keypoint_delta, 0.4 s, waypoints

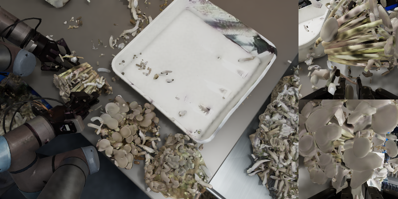R -185 706 252, 60 47 65, 22 -88 43, 21. L -293 763 396, 68 68 -27, -63 37 -69, 22. Camera 808, -1 94 33, 100 1 0

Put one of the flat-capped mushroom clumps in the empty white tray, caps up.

R504502497493503504493495509 L498499486505499509497503505
